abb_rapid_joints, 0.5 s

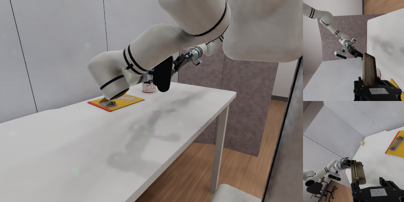R joints 26 93 53 47 -34 72 -68, 301 -49 174, 7 96 -28, 57 -27 -78, 61. L joints -9 -109 95 49 55 79 38, 316 74 181, 36 -93 -8, 5 10 -99, 47. Camera -87 619 287, 57 -76 -32, -80 -60 0
T_ROB_R: MoveAbsJ [26.2,92.6,53.0,47.3,-34.2,71.5,-67.6], vmax, fine, tool0;
T_ROB_R: g_MoveTo 60.8;
T_ROB_L: MoveAbsJ [-8.7,-108.8,95.4,48.6,54.8,78.6,38.3], vmax, fine, tool0;
T_ROB_L: g_MoveTo 47.2;

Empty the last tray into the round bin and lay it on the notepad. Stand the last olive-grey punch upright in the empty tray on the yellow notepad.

T_ROB_R: MoveAbsJ [28.2,95.0,52.0,43.5,-33.7,76.4,-67.4], vmax, fine, tool0;
T_ROB_R: g_MoveTo 62.0;
T_ROB_L: MoveAbsJ [-8.7,-108.4,96.2,48.6,54.0,78.4,38.4], vmax, fine, tool0;
T_ROB_L: g_MoveTo 3.4;
